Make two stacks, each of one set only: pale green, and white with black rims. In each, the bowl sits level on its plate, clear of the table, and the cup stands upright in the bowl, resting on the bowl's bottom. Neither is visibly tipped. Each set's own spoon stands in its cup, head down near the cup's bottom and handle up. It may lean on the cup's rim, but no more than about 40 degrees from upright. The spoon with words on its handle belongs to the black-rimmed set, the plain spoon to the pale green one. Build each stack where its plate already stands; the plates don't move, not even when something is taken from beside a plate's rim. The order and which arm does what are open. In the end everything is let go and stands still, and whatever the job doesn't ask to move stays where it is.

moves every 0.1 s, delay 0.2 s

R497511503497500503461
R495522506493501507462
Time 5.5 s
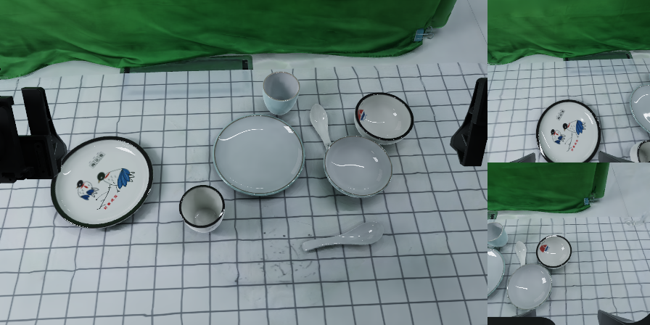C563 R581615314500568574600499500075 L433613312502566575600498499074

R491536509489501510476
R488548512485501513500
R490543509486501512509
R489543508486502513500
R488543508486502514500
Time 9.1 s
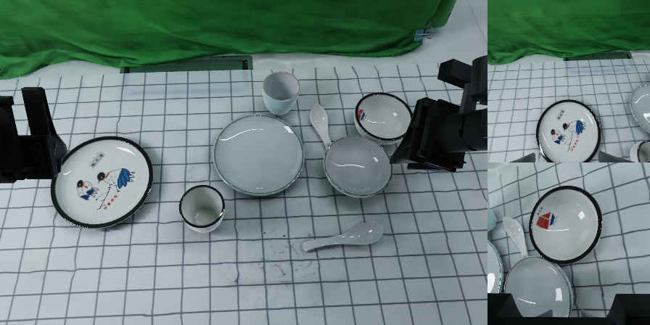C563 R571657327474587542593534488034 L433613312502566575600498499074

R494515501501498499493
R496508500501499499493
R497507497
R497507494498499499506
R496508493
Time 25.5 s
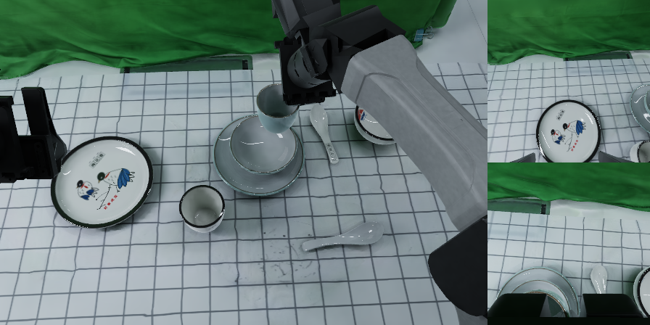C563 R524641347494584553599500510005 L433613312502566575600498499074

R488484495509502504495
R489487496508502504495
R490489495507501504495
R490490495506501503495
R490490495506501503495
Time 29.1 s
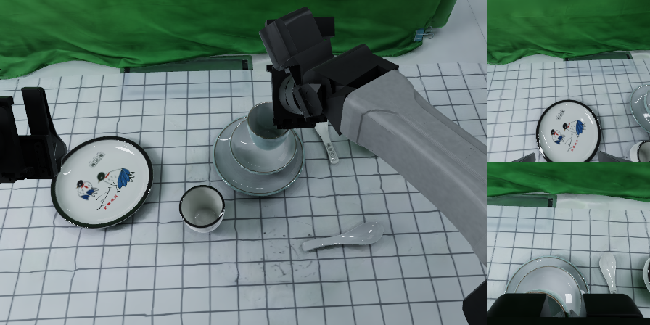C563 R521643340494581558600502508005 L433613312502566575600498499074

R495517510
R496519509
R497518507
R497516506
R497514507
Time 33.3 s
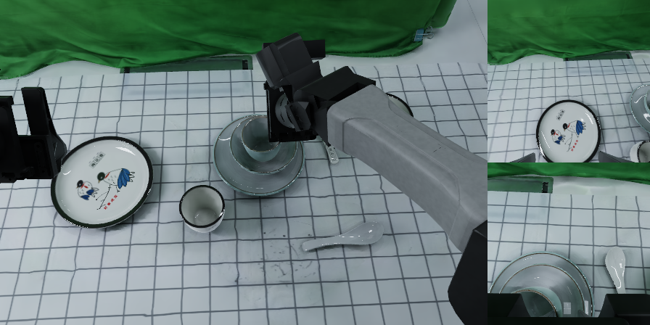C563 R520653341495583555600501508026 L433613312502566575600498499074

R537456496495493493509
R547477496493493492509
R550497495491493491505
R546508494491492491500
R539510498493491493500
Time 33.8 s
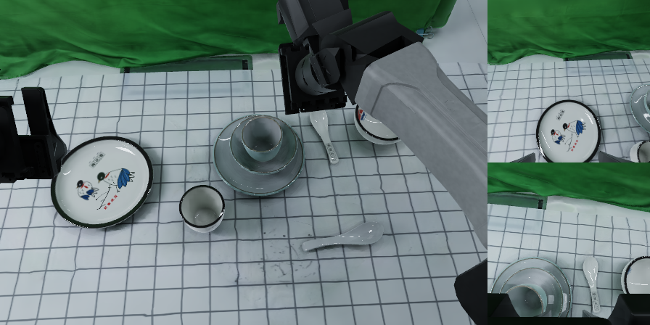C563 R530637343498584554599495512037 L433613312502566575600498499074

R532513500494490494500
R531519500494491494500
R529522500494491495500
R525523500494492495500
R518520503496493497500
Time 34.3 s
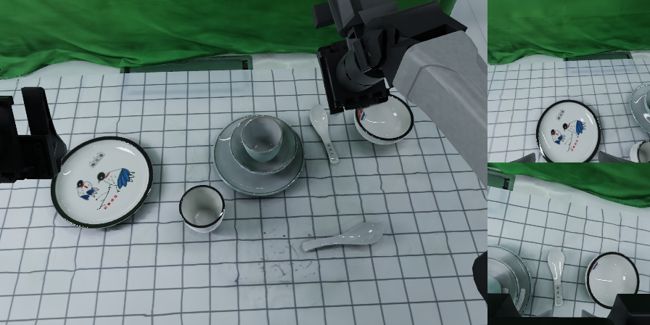C563 R547641344504588547597486518036 L433613312502566575600498499074

R512517506498493498500
R509518505498494498500
R507518504498495499500
R506516504498496499500
R505515504499496500500
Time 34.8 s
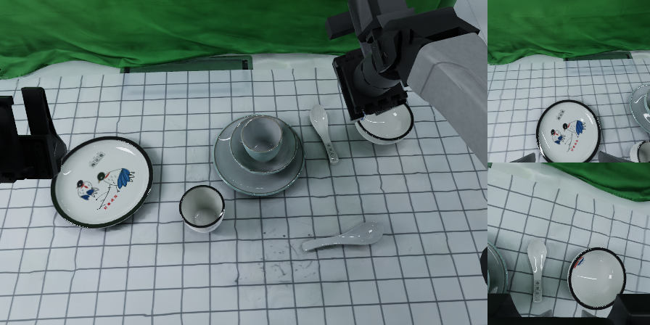C563 R555645345506590542595482524036 L433613312502566575600498499074

R504514504499497500500
R504514504499497500500
R504514504499497500500
R502512504
R500511503
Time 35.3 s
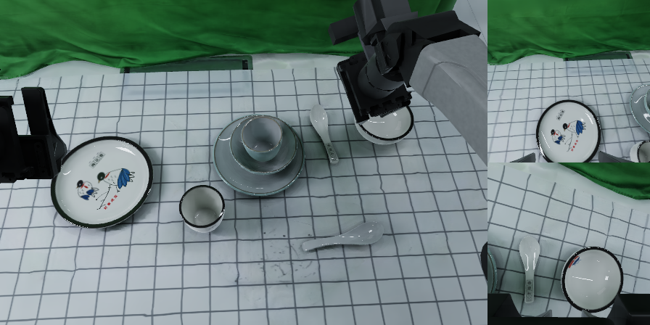C563 R558648345507591541594480527036 L433613312502566575600498499074

R498510503
R497509503
R498509502
R497509502
R498508502
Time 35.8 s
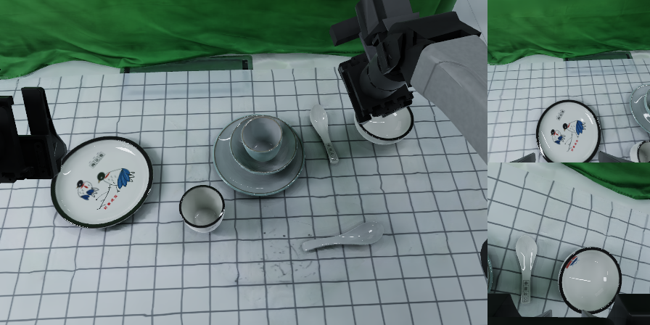C563 R559648346507591541594480528036 L433613312502566575600498499074

R499505502
R499502502
hold
hold
hold
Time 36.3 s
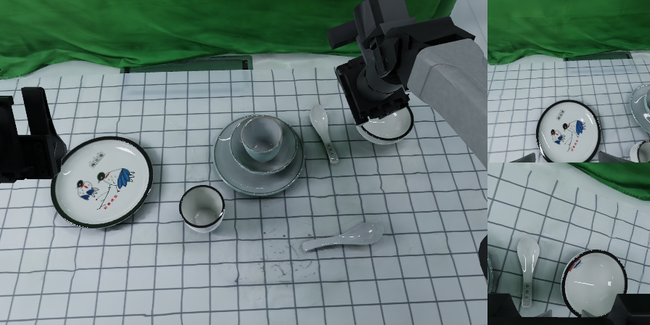C563 R559651346506591541594481529036 L433613312502566575600498499074

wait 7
R501508501
R501516503
R502525507
R501530511
R501529513
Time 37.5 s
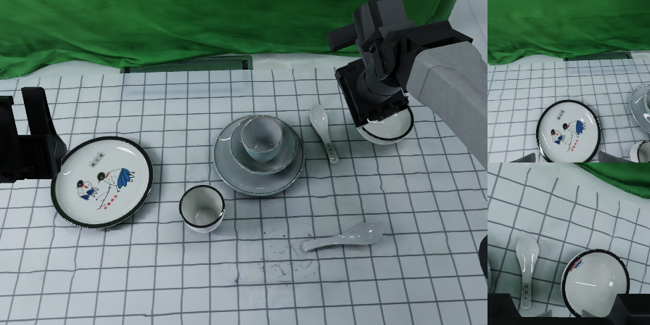C563 R559653346506592540594481529036 L433613312502566575600498499074

R500525513
R498516512503499500500
R497509512504499501500
R497504509504499501492
R498502507503499500492
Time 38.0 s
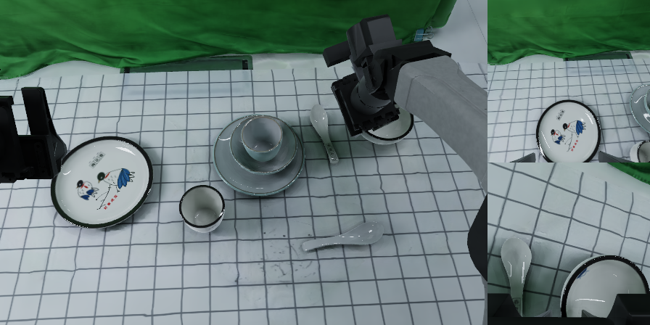C563 R560664348507592538594481529036 L433613312502566575600498499074

R498501505
R498499504
R498499504
R498500503
R498500503
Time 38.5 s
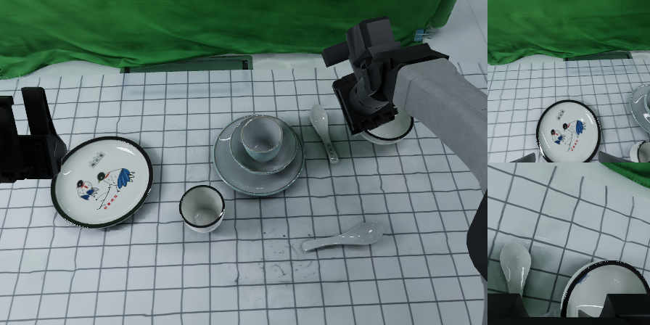C563 R560665349506591540594481529027 L433613312502566575600498499074

R498500502
R498500501500500501492
R498500501500500500492
hold
hold
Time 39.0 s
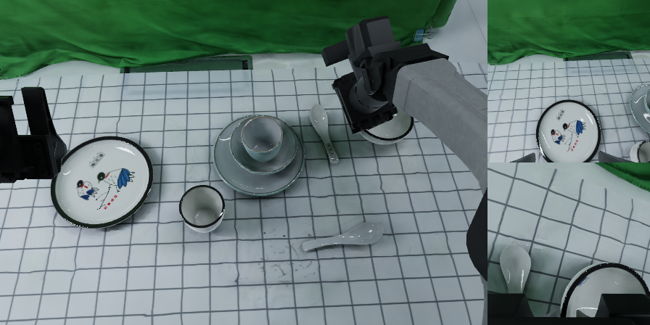C563 R559665350506591541594481529019 L433613312502566575600498499074

R500497501
R501497501
R501497501
R500497501
R500497501501500500481
R500497501501500500481
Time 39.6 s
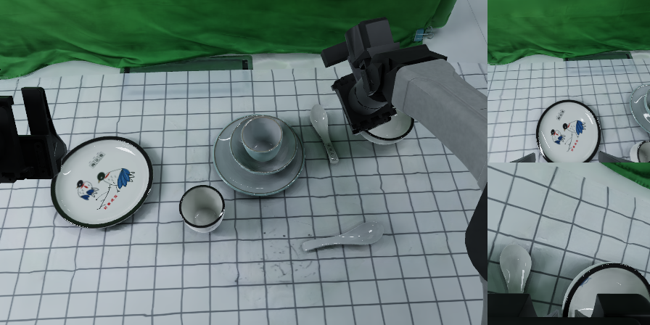C563 R559665350506591540594481529019 L433613312502566575600498499074

R501497501501501500491
R500499499499500501492
R500499498499500501492
R500499498499500501492
R499491498
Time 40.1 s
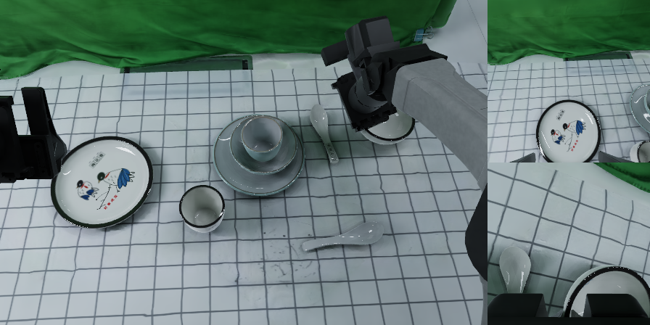C563 R559665351506591541594480529008 L433613312502566575600498499074

R499482498
R496468495
R493456493
R486461482
R481467470
R474472461
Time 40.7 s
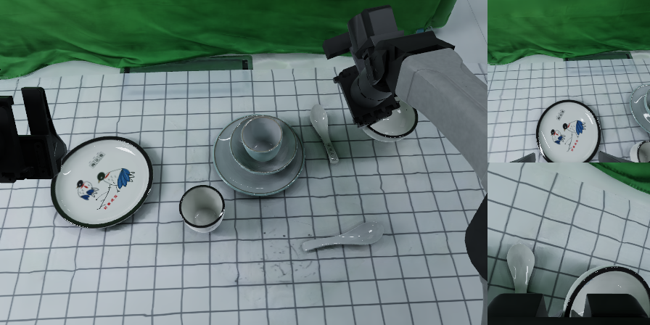C563 R559660349505592539594482529008 L433613312502566575600498499074

R473478458503500499492
R475482461504501499492
R478486464504502499492
R487487479506503499492
R486486481507503499492
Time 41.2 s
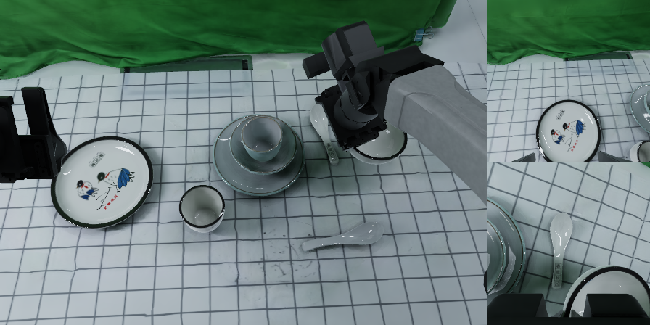C563 R548655333504594535593484532008 L433613312502566575600498499074

R484486479508503499492
R480486472507503499492
R483485479507502500492
R481486480507502501492
R482488478506503500492
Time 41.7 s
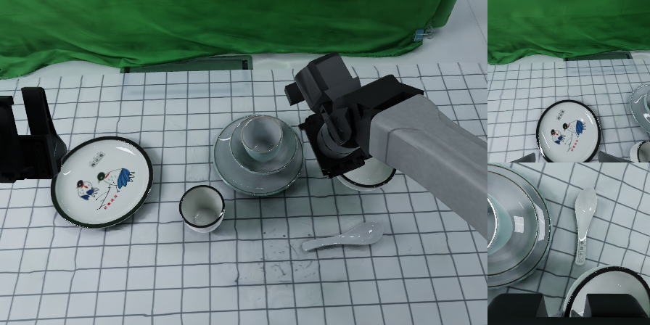C563 R541655321506593535593482532008 L433613312502566575600498499074

R480490472506503500492
R485490479505502500492
R481490477505502500492
R480491477505503500492
R477492472504503499492
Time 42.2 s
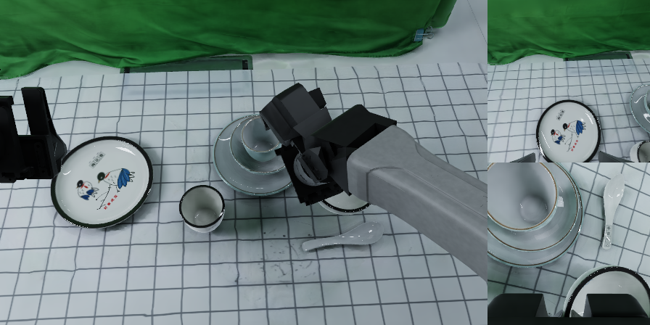C563 R531654310505593536593483532008 L433613312502566575600498499074

R484492477504502499492
R482493476503502499492
R482493477503503499492
R478494474503504499492
R484494481503503499492
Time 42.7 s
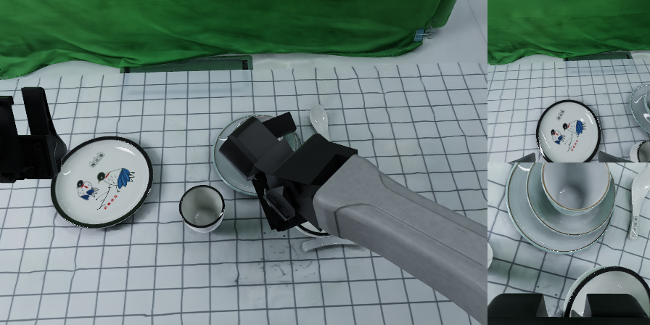C563 R520654301504593538593483532008 L433613312502566575600498499074

R478495481503502499492
R475496483503503499492
R470498482503503498492
R478500486503502498492
R478501483502502498492
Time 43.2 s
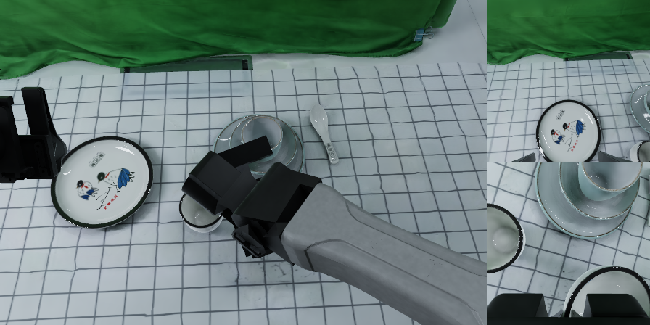C563 R511654291504592538594483531008 L433613312502566575600498499074

R477501483502503498492
R470500482502503498492
R477500487503502498492
R477501484502502498492
R480501485502502497492
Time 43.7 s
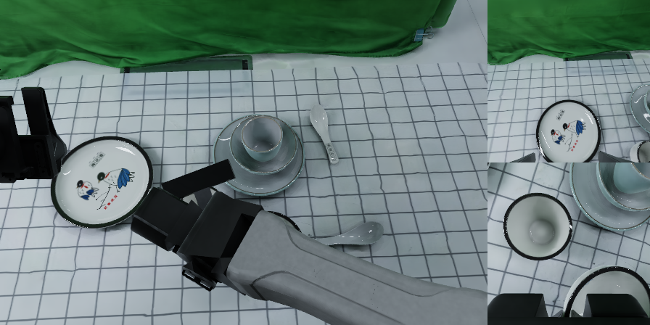C563 R498655283504592538594484531008 L433613312502566575600498499074

R478501486502502497492
R480501488502502497492
R485501488502501497492
R490500491502501497492
R494500494502501497492
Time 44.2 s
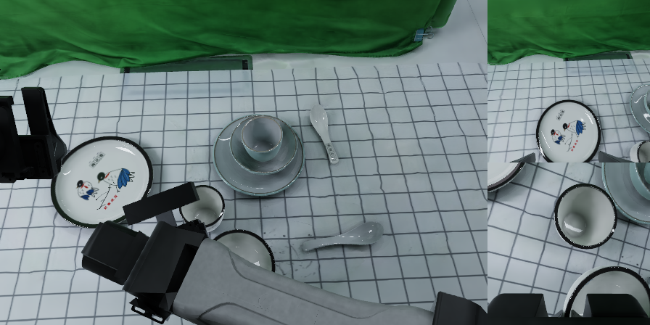C563 R487656277503592538594484530008 L433613312502566575600498499074

R495499495502501497492
R496499496502501497492
R496499496502500497492
R496500496502500497492
R496500496502500497492
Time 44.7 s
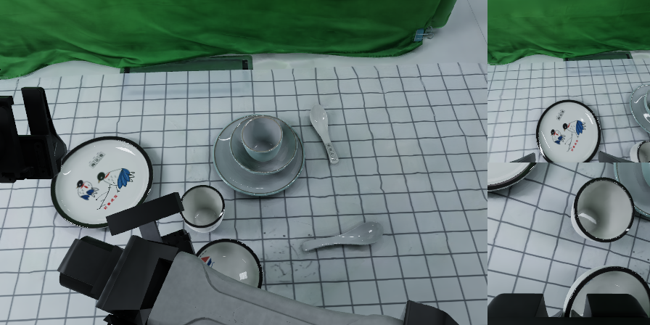C563 R482657273504592538594484529008 L433613312502566575600498499074

R498500497502500497492
R500499499502500497492
R503499500502500497492
R503499502503500498492
R503499502503500498492
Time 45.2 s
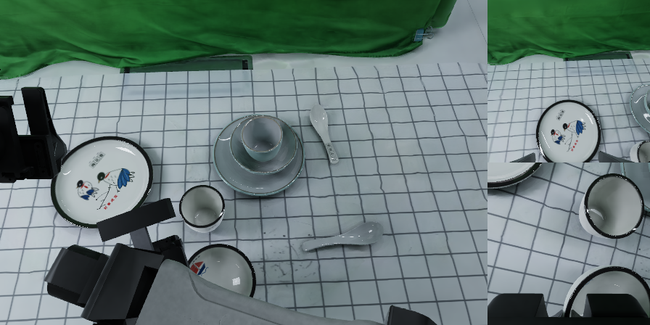C563 R480657272505592538594483529008 L433613312502566575600498499074

R503499502503499498492
R503499501
R502500500
R502500499
R502500499
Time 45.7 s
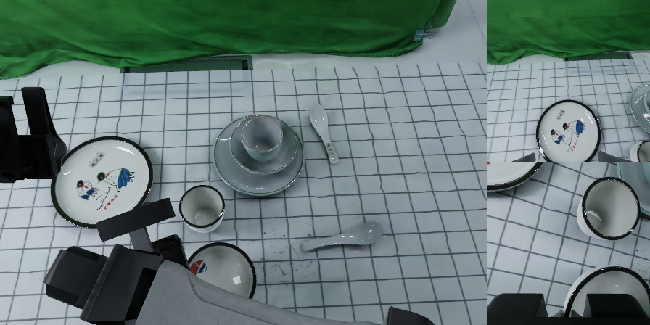C563 R480657272506591540594482528008 L433613312502566575600498499074

R502500500
R502500500
R502501500
hold
hold
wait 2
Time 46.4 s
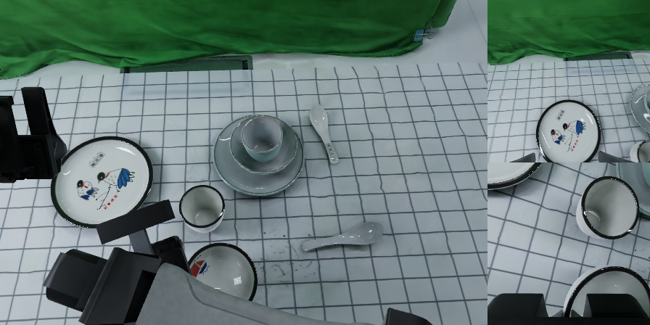C563 R481657272506591540594481528008 L433613312502566575600498499074

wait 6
R499498500
R499498500
R499498500
R499504499499500500492
R499509499498500499492
R499512498
R499515498
R500517498497500498492
R500517499497500498492
R499517500497500498492
R499520499497500497492
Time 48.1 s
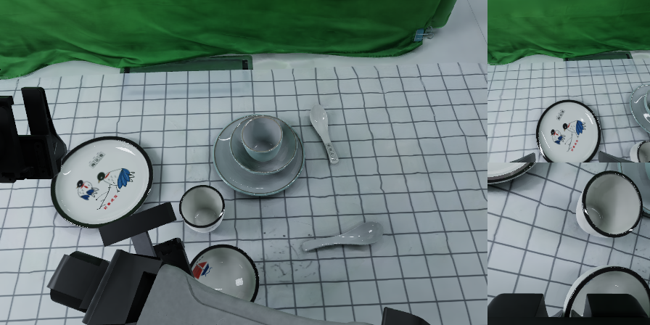C563 R481659272507591540594480529008 L433613312502566575600498499074

R500520499497500497492
R500518499497500497492
R500514499498500498492
R500512499
R500512499
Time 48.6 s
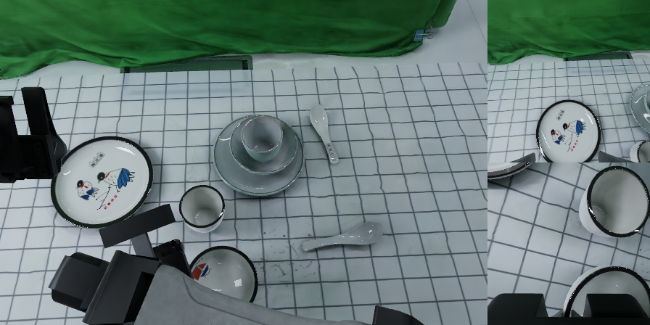C563 R481661272508592539593479530008 L433613312502566575600498499074

R501512500
R501511499
R501509499
R501504500
hold
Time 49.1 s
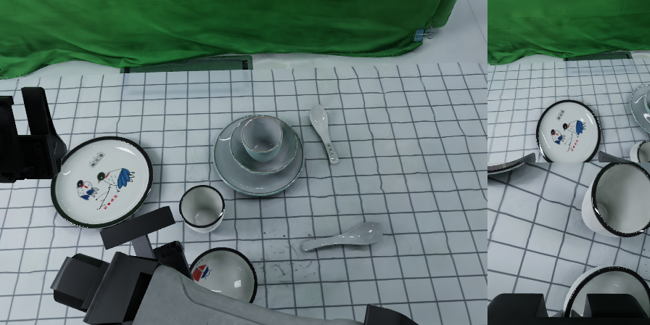C563 R481663271509592538593479530008 L433613312502566575600498499074

R499498501
R500498501
R500498501
R500498501
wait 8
R499499500500500500522
R499499500500501500522
R499499500500500500521
hold
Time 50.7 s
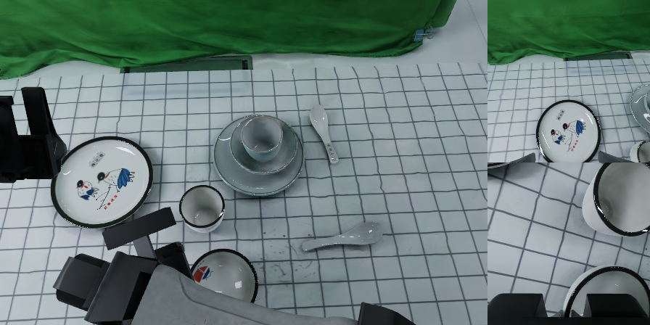C563 R481664271510592538593478530019 L433613312502566575600498499074

hold
hold
hold
hold
R499491497
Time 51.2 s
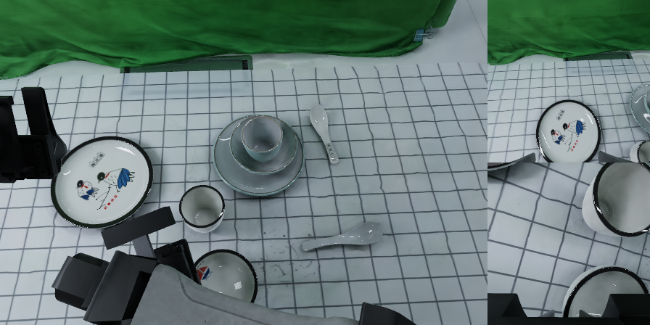C563 R481664272509592538593478530030 L433613312502566575600498499074

R499482494
R499468493501500501500
R502461492502500501500
R505465492
R512462499503500501500
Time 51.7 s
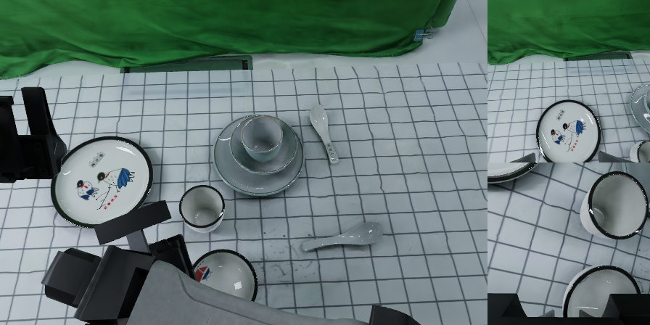C563 R480658272508592538593479530030 L433613312502566575600498499074

R518459506504500503500
R524455513505501504500
R530463520506500505516 L506504495498501500462
R537475528506501504516 L511509491497501499462
R539487532506500503508 L515513487495501499475
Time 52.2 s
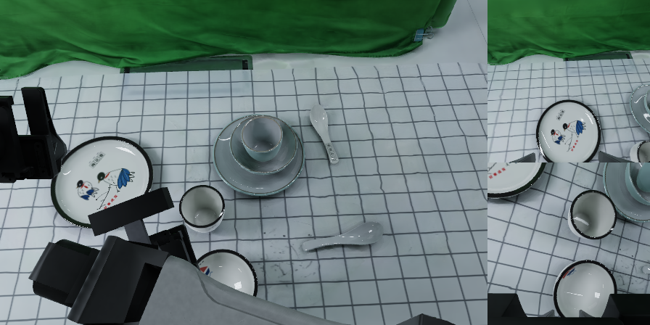C563 R483645273505591541594482529034 L433613312502566575600498499067

R523494525505499503500 L512513487495500499500
R517496525506498505500 L514516483494500499510
R517496526507497507500 L517519478492500498500
R525496529507497507500 L523524473491501498500
R518493524506498507500 L517518479492500498500
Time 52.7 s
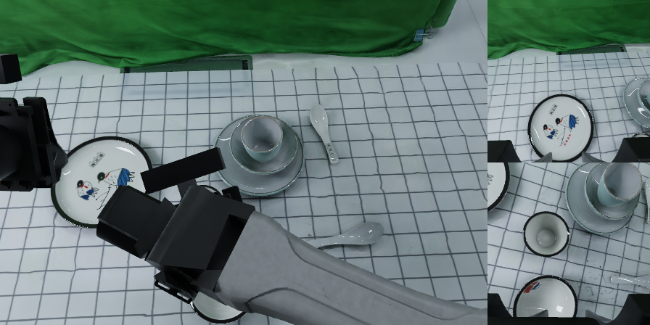C563 R497641283505589545595481526045 L439617310505569572600497496035

R516493527507498508500 L516520478492499498500
R516497526507497508500 L518521477491499498500
R524502528507497507500 L524526472490500498500
R517500522505498506500 L518520477491500499500
R516500525506498507500 L517520477492499499500
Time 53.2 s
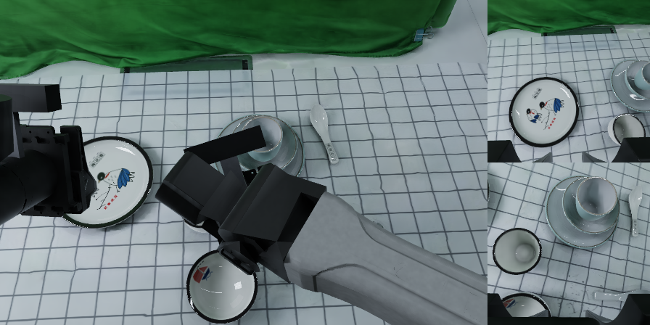C563 R508641293501587550595484525045 L448624302510575566599493492035

R515501526507497508500 L518520477491499499500
R522504527507496508500 L524525472490500498500
R516501521505497507500 L517520478492499498500
R516501525506497507500 L516521478492498499500
R515502526507496508500 L518521477491498499500
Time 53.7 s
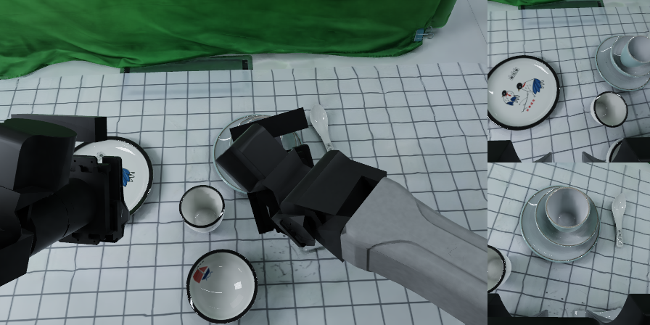C563 R519644303499584554596486523045 L458631294515581557599490489035

R521506527507495508500 L524524473490500498500
R516504521506496506500 L516520479492499499500
R515503523507496506500 L516522480491499499500
R514503525508495507500 L519523479490499499500
R520506528508496508500 L524527475489500499500
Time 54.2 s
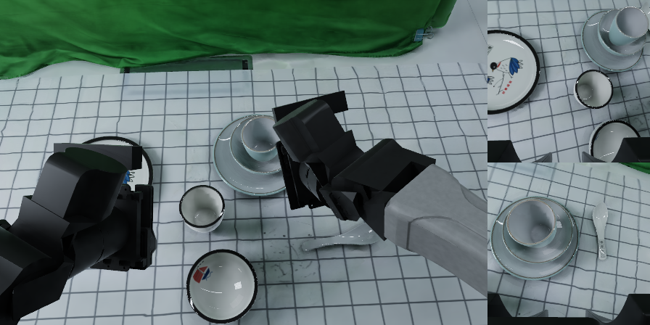C563 R530647313496582557597489522045 L466638287518585550598486488035

R517504522507497506500 L518523480491500499500
R517503524508497506500 L516520483492499499500
R513503523508495506500 L516516487494499498500
R514505523508495506500 L519517486494500498500
R515505521507496506500 L516516487494500498500
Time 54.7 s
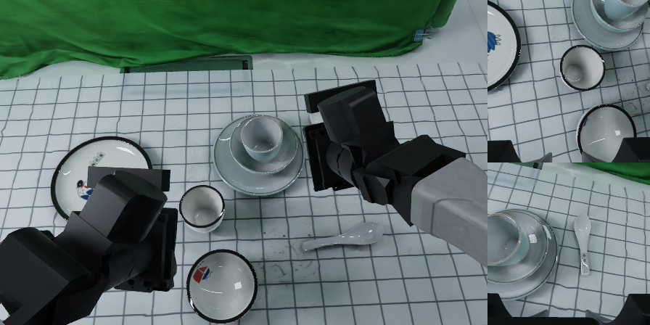C563 R539651322492579561597493521045 L473645279519589541598484488035

R512505518506497505500 L511512492496499498500
R506506514505496504500 L507507496497499498500
R503507511504496503500 L505505498
R503510508503496503500 L504505498
R504512505501497502500 L503505497
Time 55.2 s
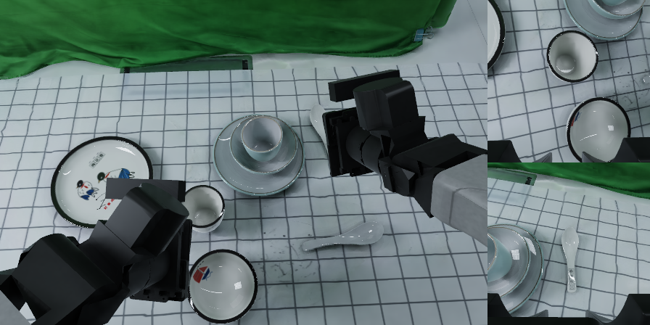C563 R545651329488574567597496522045 L477648277520591537598483488035

R505513504 L503505497
R504513504500498501500 L502505497
R504513504 L502503498
R503511503501498502500
R501511501
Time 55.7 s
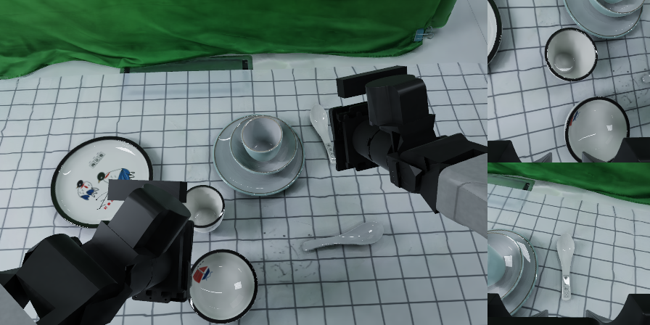C563 R547652332486572568597497523045 L478649276521591536598482489035

R500510499
R498510498
R498509497
R499510497
R499509497
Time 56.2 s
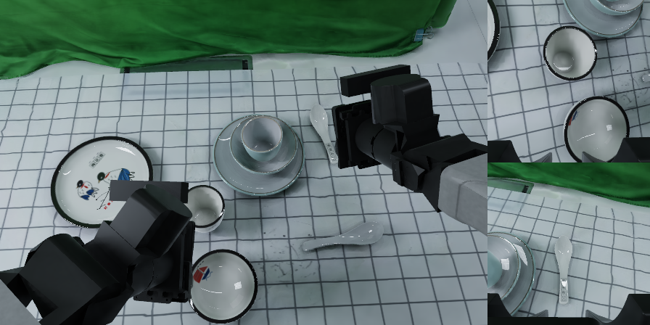C563 R548653334485571569597498524045 L478649276521591535598482489035

R500505499
hold
hold
hold
hold
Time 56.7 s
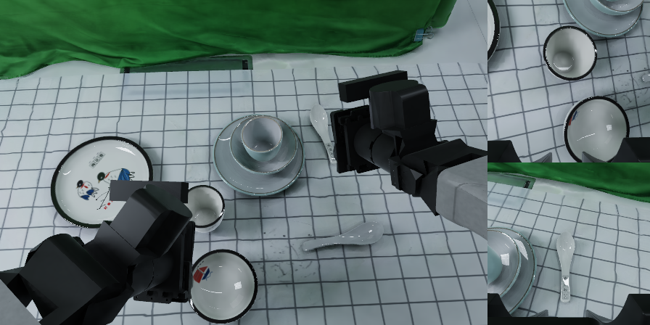C563 R548655333483571568597499525045 L478649276521591535598482489035

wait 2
L502511501
L505523502
L506534503
L507538506
L507528510
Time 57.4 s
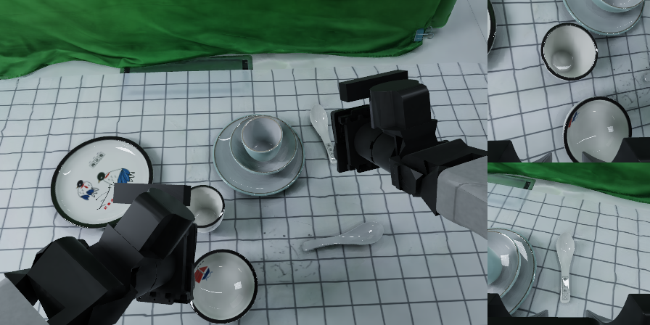C563 R548655333483571568597499525045 L478653276521591535598482488035

L507518513503499497500
L507507512504499497493
L504502510504499497493
L502501506
L499501504501499500505
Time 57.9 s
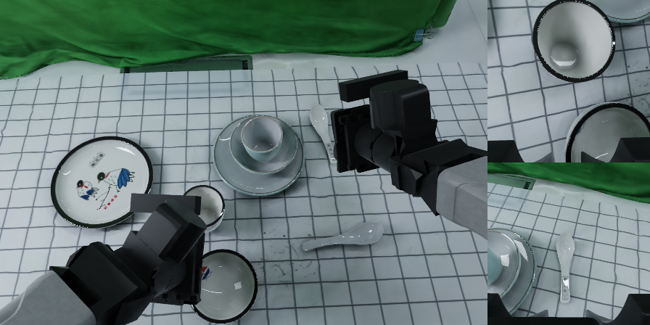C563 R548655333483571568597499525045 L480663277521592534598482488028

L498501502
L498501502
L499501502
hold
L499501501500499500492
L499500501500500500492
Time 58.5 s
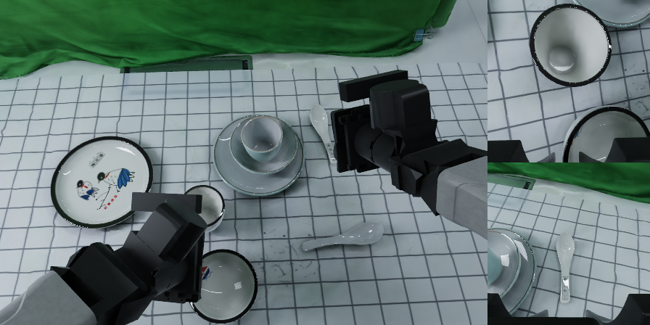C563 R548655333483571568597499525045 L481663278522591535598481488028

hold
hold
hold
hold
hold
